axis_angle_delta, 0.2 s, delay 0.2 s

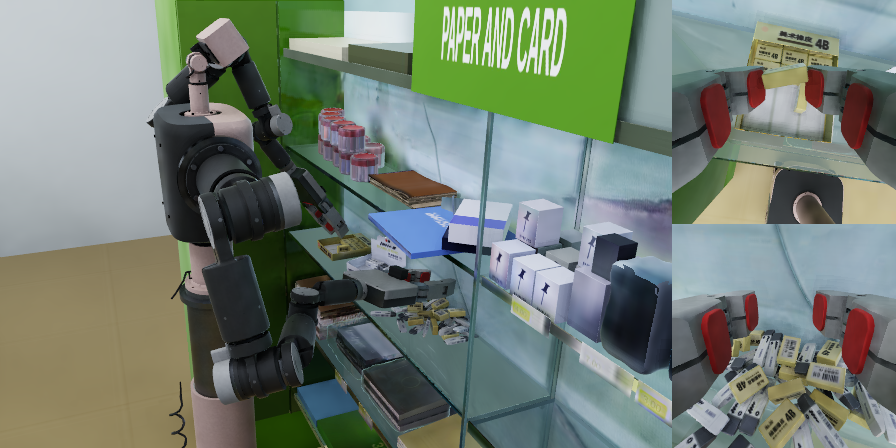R 522 -170 97, 94 28 -21, 29 -96 2, 64. L 458 323 64, 59 -1 -81, 13 -99 11, 39. Camera -225 -1331 744, 35 87 -34, 93 -38 0

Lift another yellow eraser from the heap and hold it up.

right position: 1.1 0.1 -1.7; rotation: -0.72 0.69 0.02 3.9; gripper: 3.9
left position: -0.2 0.1 -1.1; rotation: -0.69 0.21 0.69 6.7; gripper: 3.9
